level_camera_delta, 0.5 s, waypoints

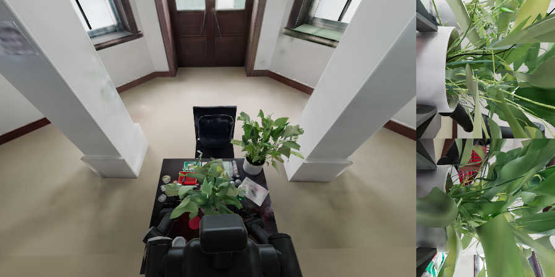R 28 1128 411, -92 -21 32, 33 0 94, 107. L -68 1127 426, 98 -20 1, 1 0 -100, 107. Camera 1284, -2 76 65, 100 3 0

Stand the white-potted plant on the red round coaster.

R489490495501497500485 L510495496500502499484
